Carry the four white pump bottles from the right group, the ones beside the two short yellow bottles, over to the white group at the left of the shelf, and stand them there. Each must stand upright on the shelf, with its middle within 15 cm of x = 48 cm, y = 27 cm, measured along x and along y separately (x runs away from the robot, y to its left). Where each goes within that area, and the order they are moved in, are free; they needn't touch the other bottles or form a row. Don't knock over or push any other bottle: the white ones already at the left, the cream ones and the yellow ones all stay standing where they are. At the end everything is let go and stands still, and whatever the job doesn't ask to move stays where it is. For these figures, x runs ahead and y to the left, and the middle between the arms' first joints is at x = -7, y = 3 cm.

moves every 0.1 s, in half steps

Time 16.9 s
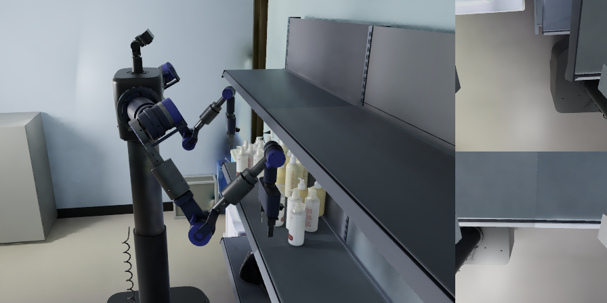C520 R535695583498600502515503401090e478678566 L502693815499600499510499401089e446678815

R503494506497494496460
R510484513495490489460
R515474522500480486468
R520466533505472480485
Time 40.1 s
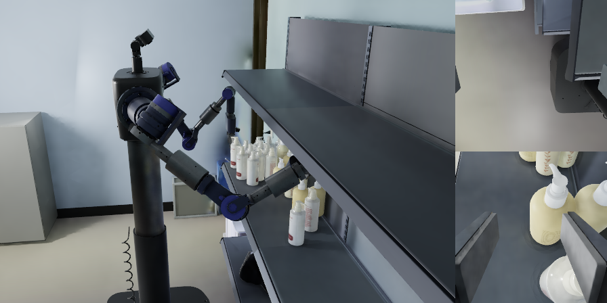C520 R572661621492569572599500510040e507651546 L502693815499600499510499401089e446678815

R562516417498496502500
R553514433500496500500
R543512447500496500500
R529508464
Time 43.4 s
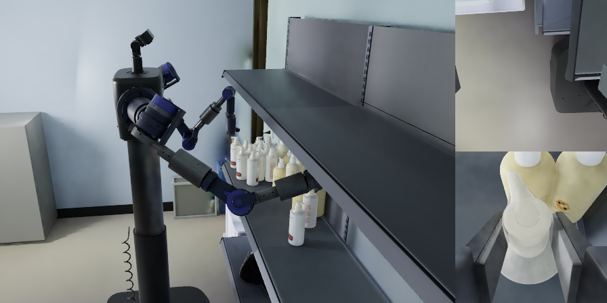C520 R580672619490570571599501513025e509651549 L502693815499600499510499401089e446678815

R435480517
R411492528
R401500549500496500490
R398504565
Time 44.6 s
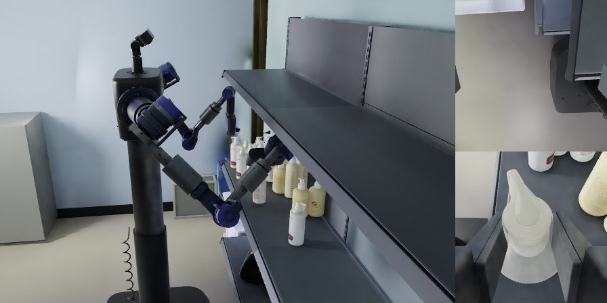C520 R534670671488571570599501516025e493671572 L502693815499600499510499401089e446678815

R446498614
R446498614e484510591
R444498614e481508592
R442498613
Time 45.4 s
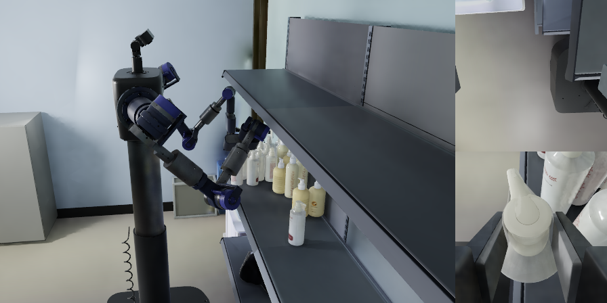C520 R509671719488571570599501516025e486671606 L502693815499600499510499401089e446678815

R433498606
R437498609
R453498607
R468498603
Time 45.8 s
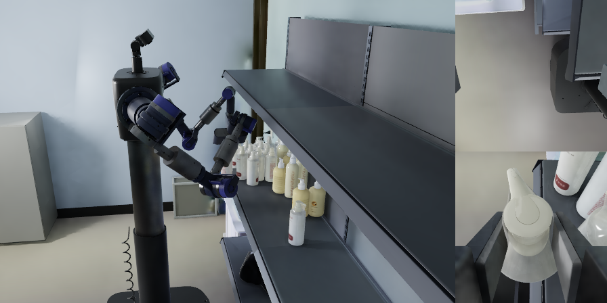C520 R498671741488571570599500516025e482668621 L502693815499600499510499401089e446678815

R488498587
R503498571
R512498548e523472521
R510496530500502500490e529478508
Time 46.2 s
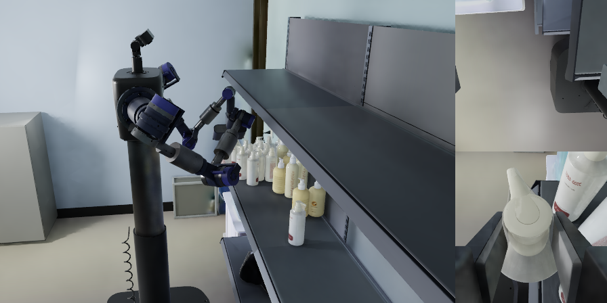C520 R498671755488571570599501516025e483662630 L502693815499600499510499401089e446678815

R506498513
R502498502
hold
hold
R510500513
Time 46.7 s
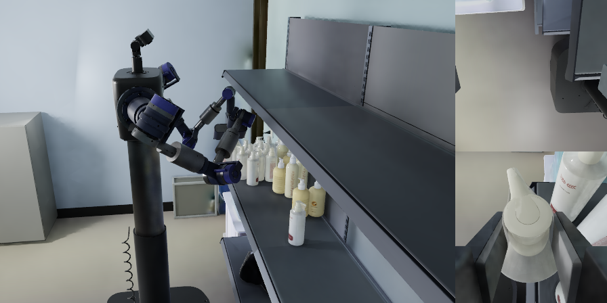C520 R499670756489571570599500515025e485660631 L502693815499600499510499401089e446678815

R517500524
R520498533
R521498539
R532502516e524480503
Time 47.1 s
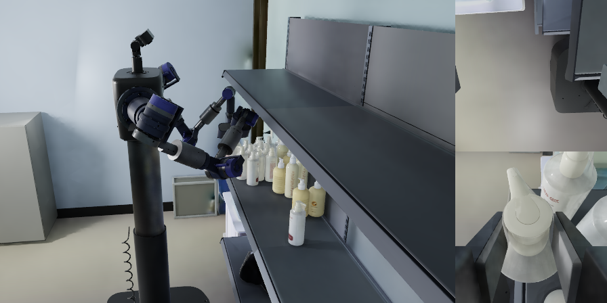C520 R504671762489571570599501515025e487656634 L502693815499600499510499401089e446678815

R543506494500502500490e528490486
R542512489
R533518492
R519520496
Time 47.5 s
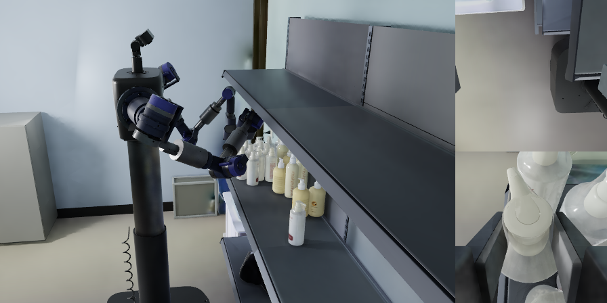C520 R511674761490571570599501514025e490655632 L502693815499600499510499401089e446678815

R508522499
R502518500
R500514500
R500508500
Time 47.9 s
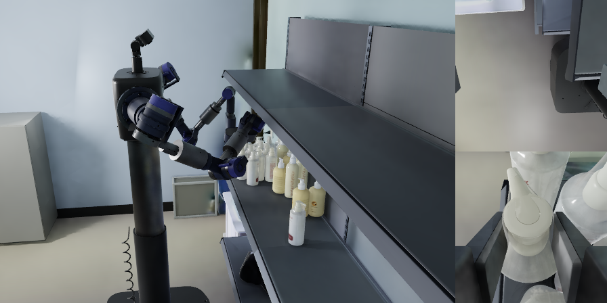C520 R512677761490570570599500514025e490656632 L502693815499600499510499401089e446678815

hold
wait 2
R500500500500500500515
R500498500500500500515
R500500500500500500509
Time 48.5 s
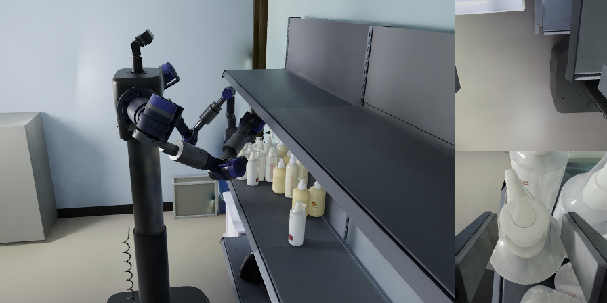C520 R512677761490570570599500514040e490656631 L502693815499600499510499401089e446678815

hold
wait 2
R502488488
R503478476
R503458462504502501500
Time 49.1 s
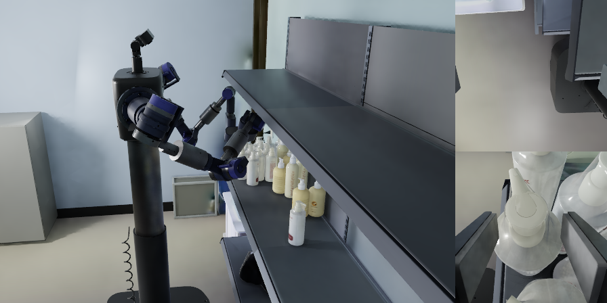C520 R512673758490570571599500514040e491657629 L502693815499600499510499401089e446678815

R501442450506502501500
R494426437510504501500
R492414426516504500500
R498418413518506500500
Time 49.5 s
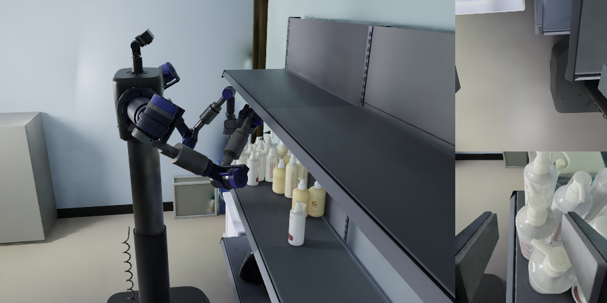C520 R511656744492563577599500511040e492661620 L502693815499600499510499401089e446678815

R503428406516508502500
R514454395510508501500
R527472387508510499500
R536490382506512501500
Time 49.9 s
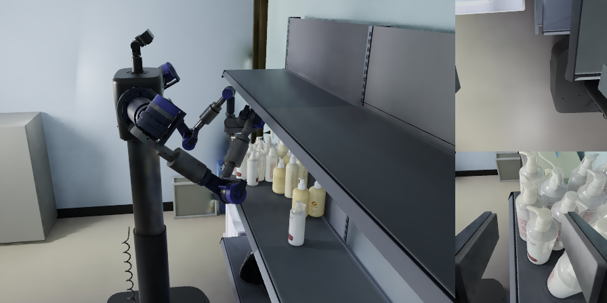C520 R515647721497556583600500504040e492668604 L502693815499600499510499401089e446678815

R542502381502514500500
R547510379498514500500e486524423
R545510379498512500500e484520425
R544508381498514502500
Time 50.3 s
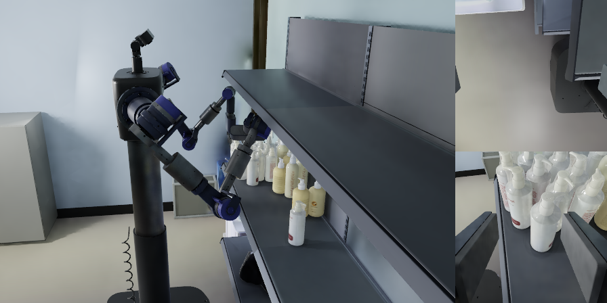C520 R524648695504556582600500495040e490672587 L502693815499600499510499401089e446678815

R544510381496514501500
R546512381494514499500
R544512381494514499500
R545510379494516501500
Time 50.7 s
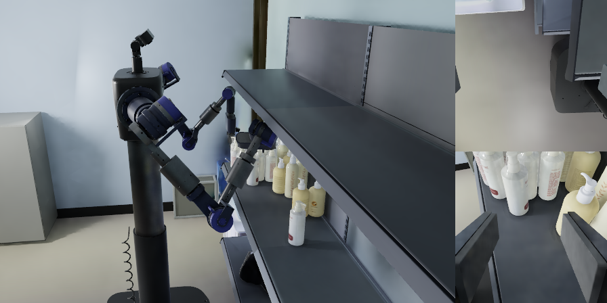C520 R533650669513559579599500484040e488673569 L502693815499600499510499401089e446678815

R545512379494516501500
R542514381494516501500e477498432
R540516380494518501500e472498436
R540516380494520503500
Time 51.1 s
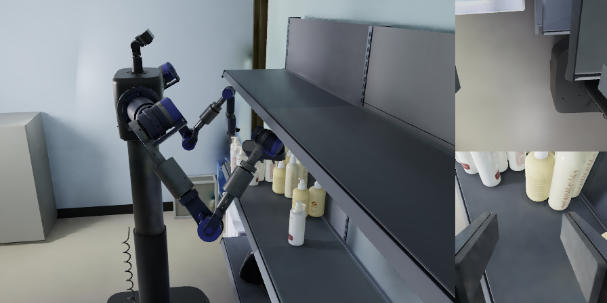C520 R542653643522563574596501471040e483672554 L502693815499600499510499401089e446678815

R538518380494520503500
R536520380494520501500
R532524379494522503500
R531522377496526503500
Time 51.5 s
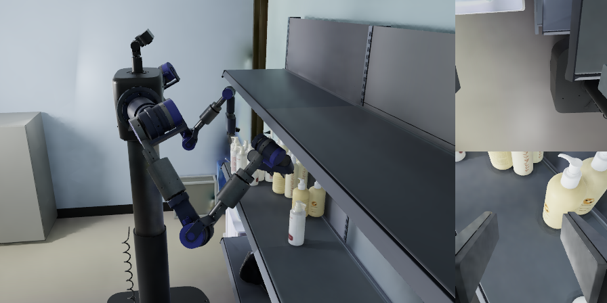C520 R550657617532567567590501456040e475670539 L502693815499600499510499401089e446678815

R531522377496526501500
R526524382496526501500
R521526390496526503500
R514524411497522504500
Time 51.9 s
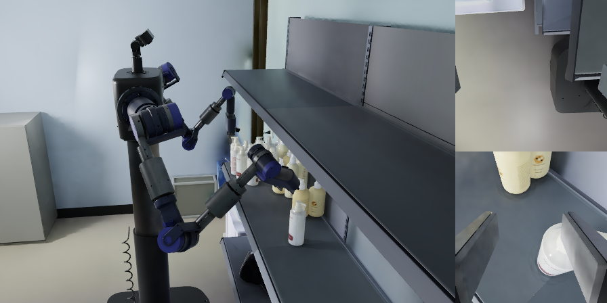C520 R555661593543569558580500440040e464669529 L502693815499600499510499401089e446678815

R512516427498518502500e465504489
R507512450498512502500
R504508468500508500500
R502504486
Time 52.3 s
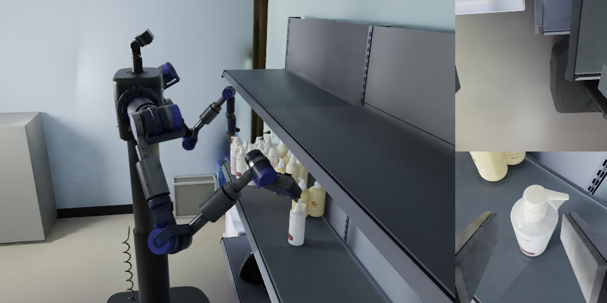C520 R556664584547570553575500434040e459670527 L502693815499600499510499401089e446678815

hold
hold
hold
R505512507500506500500
R510522513500510500500
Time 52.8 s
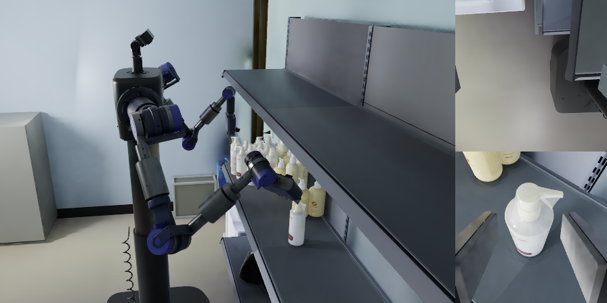C520 R558665584549570552572500431040e458671529 L502693815499600499510499401089e446678815

R517536522500510500500
R524546530500510500500
R522542529500506502500
R521534525
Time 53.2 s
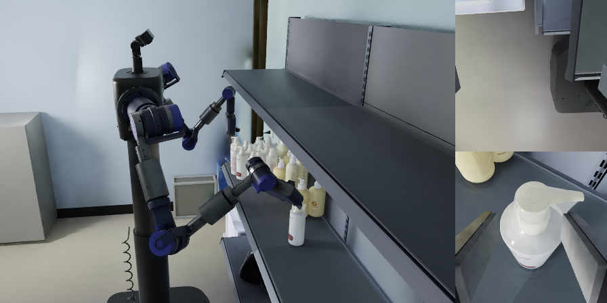C520 R562674589552570549568500427040e456674534 L502693815499600499510499401089e446678815

R518524517
R513516512
R505508507
hold
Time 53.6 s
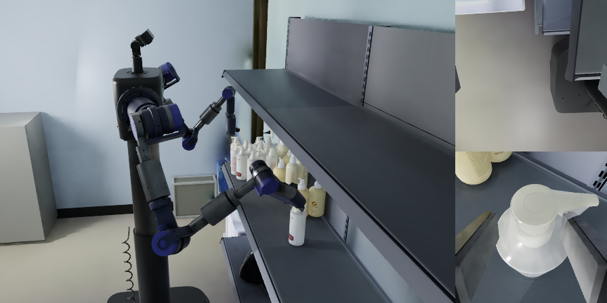C520 R564677591552570549568500427040e457675536 L502693815499600499510499401089e446678815

hold
hold
R500500500500502498460
R500498500500502498460
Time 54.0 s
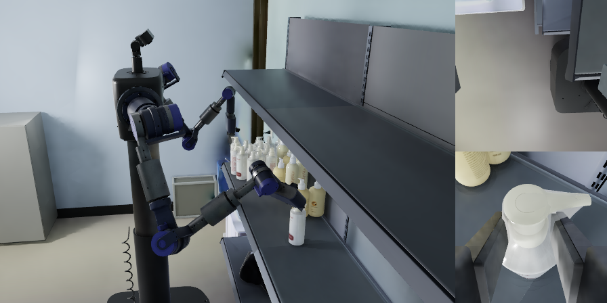C520 R565677591553570549568500426026e457675536 L502693815499600499510499401089e446678815

R500500500500500500474
R500500500500500500475
R500500500500500500475
hold
R500484500
R500470502
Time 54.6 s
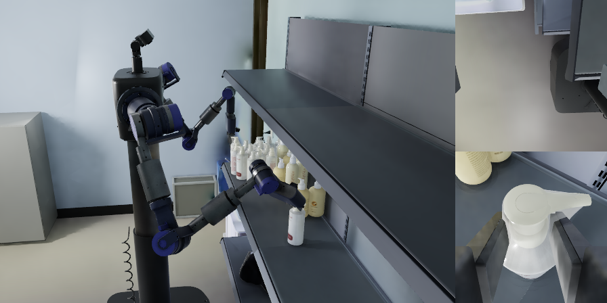C520 R564676592552571548568500427025e458675537 L502693815499600499510499401089e446678815

R497466526500496500490
R492468547500492500490
R483480578500486500490
R478490602500480498490
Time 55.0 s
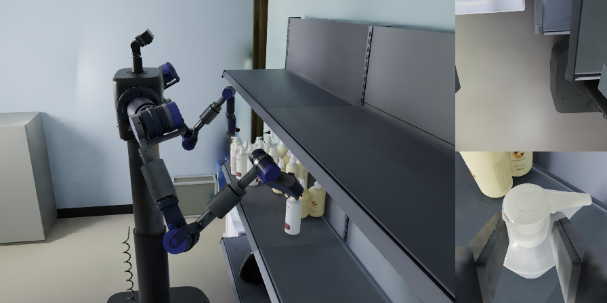C520 R561671604548571552573500432025e465675540 L502693815499600499510499401089e446678815

R476494616500480498490
R474498622500482500490
R469498623500482500490
R467498623500484500490
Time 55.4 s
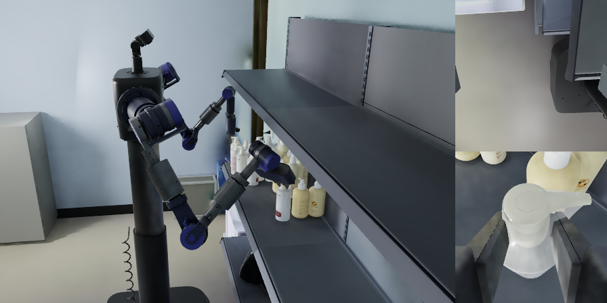C520 R555671630540571558582500443025e472677552 L502693815499600499510499401089e446678815

R465498622502486500490
R461498622502488500490
R458498619500492500490
R454498619500494498490
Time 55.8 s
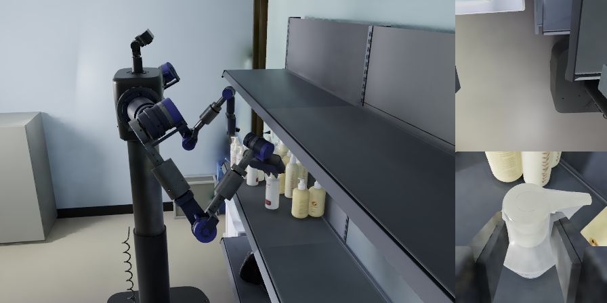C520 R547671656536571561586500449025e476679568 L502693815499600499510499401089e446678815

R448498616
R444496614
R437496611500502500490
R431498608500506500490
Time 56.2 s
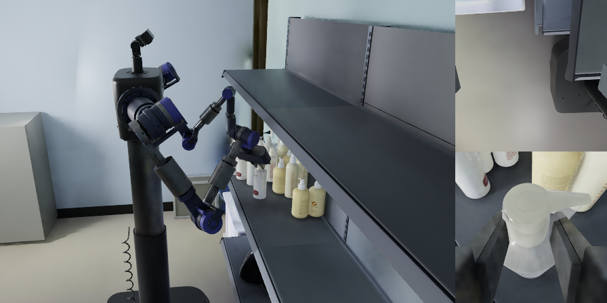C520 R534671680537571560585500448025e473681585 L502693815499600499510499401089e446678815

R428498601500510500490
R422498600500512500490
R427498595500514498490
R432496588500514498490
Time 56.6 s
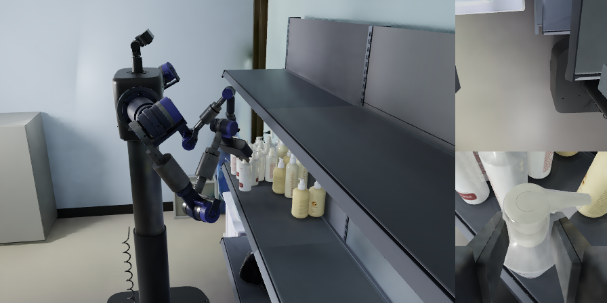C520 R519671700543571556579500439025e465681603 L502693815499600499510499401089e446678815

R448496574500514500490
R461498565500512500490
R477500547500508498490e506488533
R490498531500506498490e524488517
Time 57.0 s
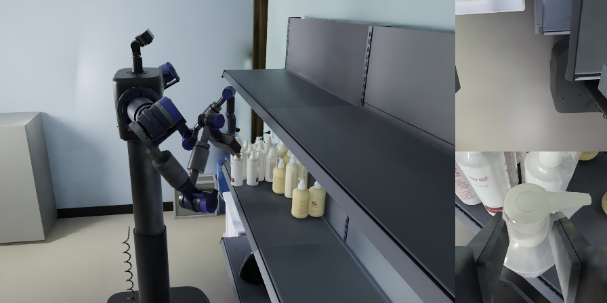C520 R511671713548570552574500433025e461679614 L502693815499600499510499401089e446678815

R498498516
hold
hold
hold
R509498493500502500490
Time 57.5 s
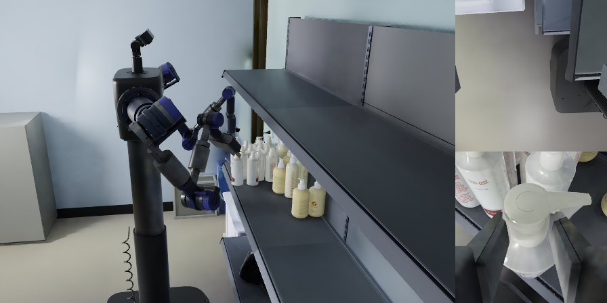C520 R511671713549570552573499432025e463679615 L502693815499600499510499401089e446678815

R518500484500504500490
R501500506500506500490
R480500532500508500490e513486524
R489502551500506500490e526478532
